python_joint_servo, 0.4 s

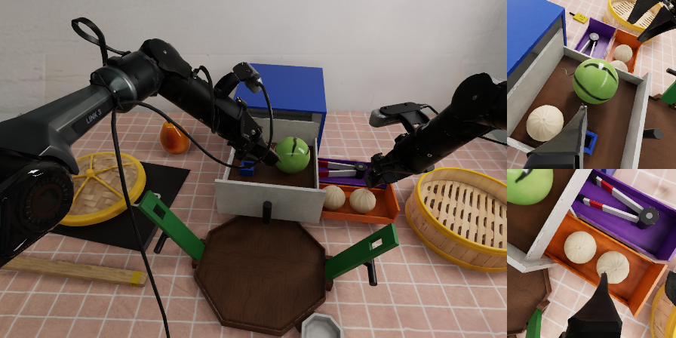R joints 5 105 -79 15 49 -25, 428 -222 117, 33 21 -92, 39 -92 -7, 62. L joints -16 126 -118 -46 71 67, 451 9 178, 8 -73 -68, -96 -23 14, 99. Camera 15 33 510, 74 -1 -67, -1 -100 1
right.servo_j([0.085, 1.824, -1.387, 0.256, 0.860, -0.442])
right.gripper.move(0.062)
left.servo_j([-0.281, 2.205, -2.055, -0.810, 1.240, 1.167])
left.gripper.move(0.099)

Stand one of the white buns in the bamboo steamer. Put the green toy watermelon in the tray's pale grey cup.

right.servo_j([0.125, 1.858, -1.405, 0.214, 0.876, -0.502])
left.servo_j([-0.356, 2.203, -2.055, -0.717, 1.015, 0.993])
